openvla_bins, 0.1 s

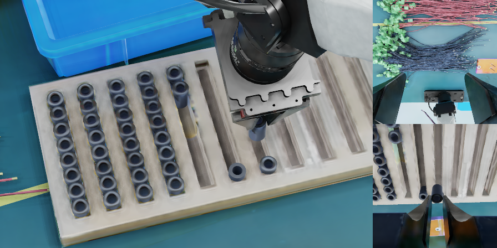R 67 -11 851, -6 18 98, 98 -20 10, 16. L -418 59 541, -16 1 99, 95 -27 15, 87. Camera 821, 1 -49 -87

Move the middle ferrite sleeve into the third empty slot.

133 130 128 129 127 128 0 128 128 128 128 128 128 255
